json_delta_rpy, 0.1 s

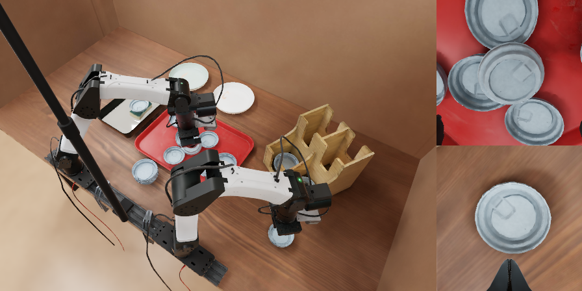R 209 -470 94, 5 -4 -100, -73 -68 -1, 0. L 318 -40 112, 18 11 -98, -66 -72 -21, 95. Camera -165 -501 965, 48 33 -81, 57 -82 0

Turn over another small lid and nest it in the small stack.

{"right": {"position": {"x": -0.5, "y": 0.5, "z": -2.1}, "rotation": {"roll": 0.4, "pitch": 0.3, "yaw": 0.0}}, "left": {"position": {"x": -0.3, "y": 0.3, "z": -0.3}, "rotation": {"roll": 0.0, "pitch": -0.2, "yaw": 0.2}, "grip": 1.00}}
